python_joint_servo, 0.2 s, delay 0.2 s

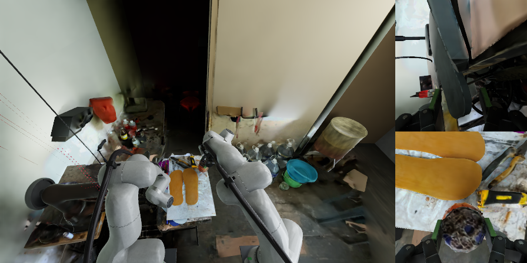R joints 52 38 -42 -103 64 113 -125, 583 -18 117, -14 50 -85, 96 27 0, 59. L joints 4 31 -5 -146 117 112 -89, 444 475 7, 45 80 -39, -11 -39 -92, 56. Camera -114 42 1160, 71 -2 -71, -3 -100 -1
right.servo_j([0.912, 0.671, -0.732, -1.790, 1.119, 1.971, -2.181])
right.gripper.move(0.059)
left.servo_j([0.064, 0.546, -0.091, -2.548, 2.050, 1.954, -1.560])
left.gripper.move(0.056)

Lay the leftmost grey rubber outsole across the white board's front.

right.servo_j([0.909, 0.644, -0.746, -1.832, 1.107, 1.973, -2.209])
right.gripper.move(0.020)
left.gripper.move(0.013)
